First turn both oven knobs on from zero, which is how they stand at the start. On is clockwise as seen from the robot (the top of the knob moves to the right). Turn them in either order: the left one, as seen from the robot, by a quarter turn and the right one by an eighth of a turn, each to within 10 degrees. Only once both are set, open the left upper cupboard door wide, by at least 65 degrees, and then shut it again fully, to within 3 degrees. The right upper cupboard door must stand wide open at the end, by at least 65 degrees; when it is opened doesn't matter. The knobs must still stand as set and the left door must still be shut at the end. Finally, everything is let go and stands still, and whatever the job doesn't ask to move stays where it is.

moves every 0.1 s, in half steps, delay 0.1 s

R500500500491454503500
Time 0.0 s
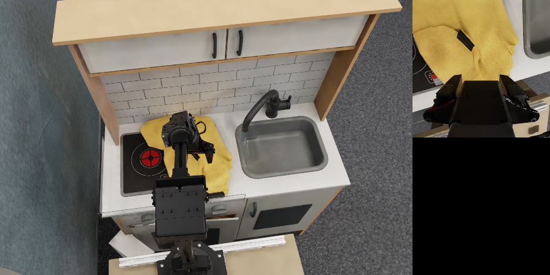C560 R490694344519598495402519506053

R500500500481406504500
R500502500479394503500
R499502497478394504500
R500502500478392504500
R501502498479394503500
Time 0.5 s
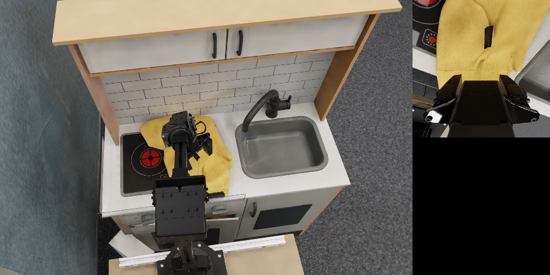C560 R491694345520598495431510428053

R501500498478392504500
R501502498478394504500
R502502501479394503500
R498502499479392503500
R499502497476394503500
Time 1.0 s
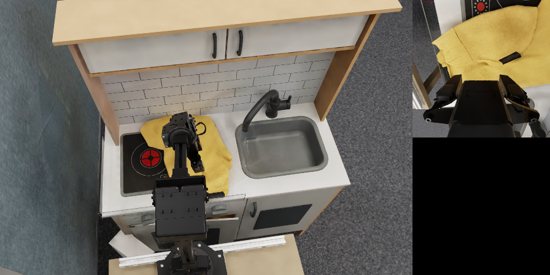C560 R491694346520598495524491403053

R501502498476392503500
R489496483482434491500
R478490471491474477500
R463484461494478469500
R459482461495476468500
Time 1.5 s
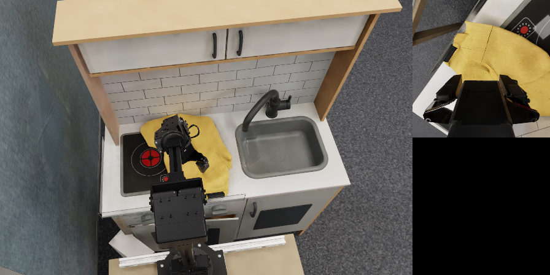C560 R488694343529596495574474438053

R457482459495474468500
R458484458493474467500
R458486458493476467500
R458488458495476465500
R460490459495474465500
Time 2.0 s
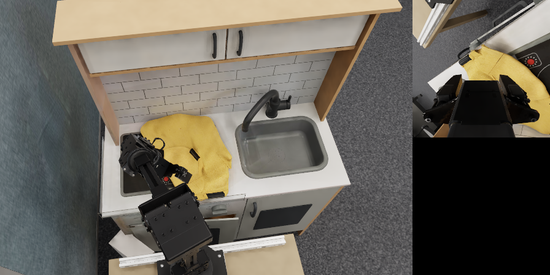C560 R478690332555584498574450455053

R460492459495474465500
R460494459495474465500
R460496459495474465500
R461498462496474466500
R461500462496474466500
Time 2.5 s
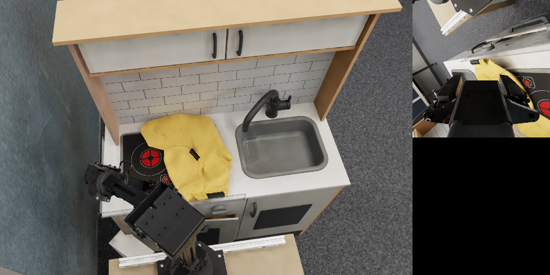C560 R468688322575566507565429473053

R461506464496476466500
R460512466498476467500
R463518468496476466500
R467522471496476466500
R470532477499476466500
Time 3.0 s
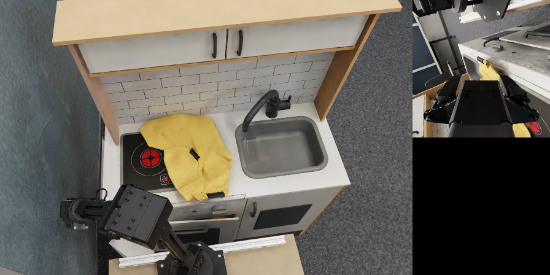C560 R460691313588543520546412489053

R471540483499474466500
R476552489499474466500
R478564493497476469500
R486548496500484478500
R489550498501488484500
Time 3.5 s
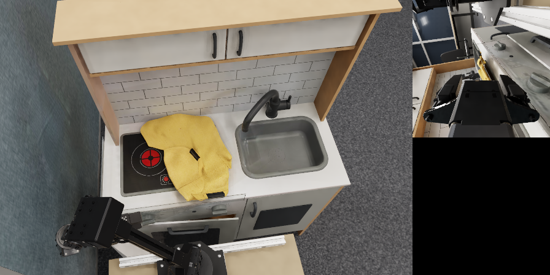C560 R455702309592520534521402499053

R488564499500486486500
R491574499499484483500
R494548498502488487500
R497548501501492491500
R498560503502492494500
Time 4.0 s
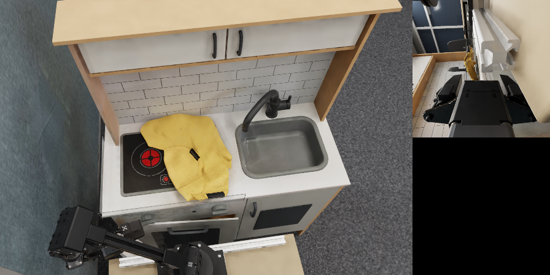C560 R454716309590511541510401503053

R499564504500492493500
R501550503502494494500
R511530509503496495500
R517520518
R518514519502498497500
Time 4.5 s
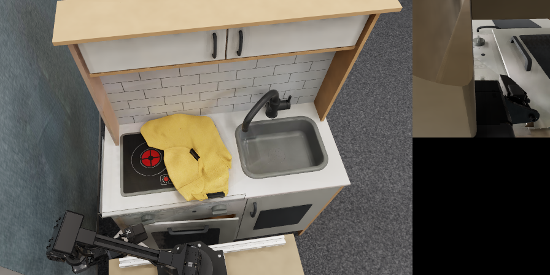C560 R454727310589508545507400504053

R517510518
R515508517
R511506512502500497500
R508504513
R509502516
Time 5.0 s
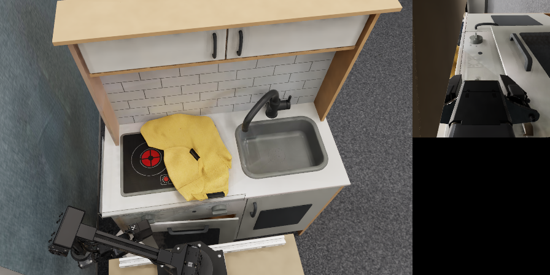C560 R457729313589507545506400504053

R506500516
R509500516
R506500509
R502502504
R499502504
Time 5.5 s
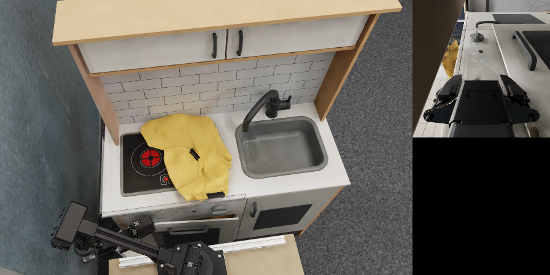C560 R458729316589506545505400504053

hold
hold
hold
hold
hold
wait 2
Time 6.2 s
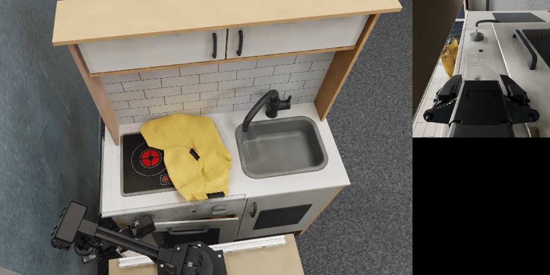C560 R458729316589506545505400503053

hold
hold
R495500504499500504476
R491500506501500506476
R492500504500500507487
R496502502498500506491
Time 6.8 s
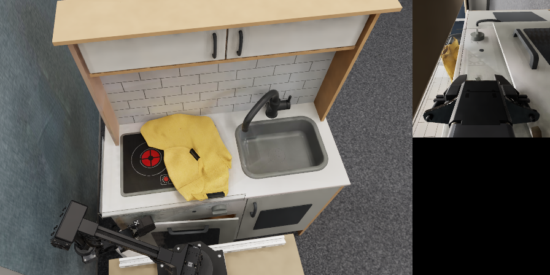C560 R458728316589506546505400503038

R496502502497500515491
R497504501496500524491
R497506501494500534490
R496504502493500539490
R496504502492500540490
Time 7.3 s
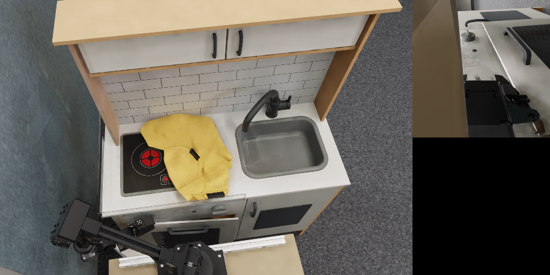C560 R458729316586522545522403505038

R493502503494500542490
R497502501492500540490
R497502501492500540490
R497502501492500540490
R494500501493500539490
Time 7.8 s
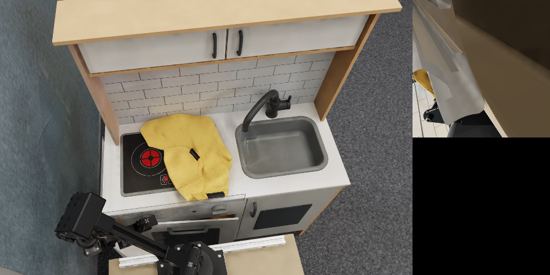C560 R458730316573552544554417509038

R494500501492500538490
R496500499492498538490
R497500501490500539490
R494500501492498540490
R496500499492498540490
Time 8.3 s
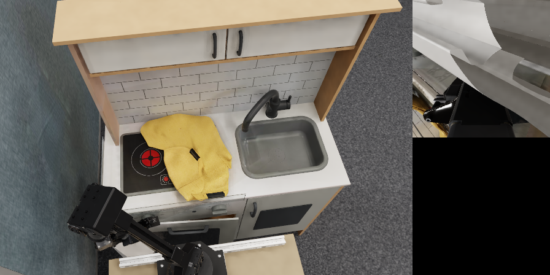C560 R457730316551576540579440513038

R497500501492498538490
R496498499492498538490
R494498501493498539490
R498498499494498537490
R497498498493498536490
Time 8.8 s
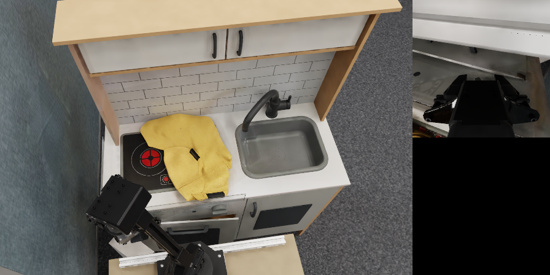C560 R456730316521591535595472515038

R497498498494498530490
R499498497493498524490
R501500498495496518490
R498498499496498517490
R501500498496498514490
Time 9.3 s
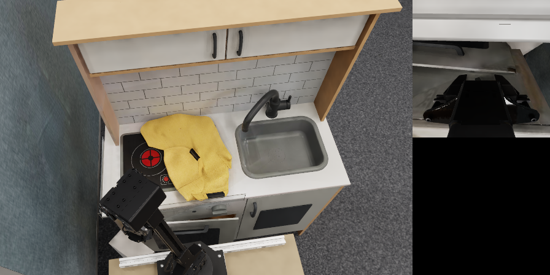C560 R455730316498595531599497516038

R501500498498498513490
R500498500499498509490
R502498501501498506490
R502498501501498506516
R502498501501498503516
